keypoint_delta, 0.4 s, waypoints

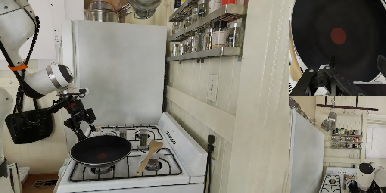R -256 315 739, 46 88 -14, -83 48 28, 72. Camera 438, 1 18 98, 100 -3 0

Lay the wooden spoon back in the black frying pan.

R698492476449549515422500523
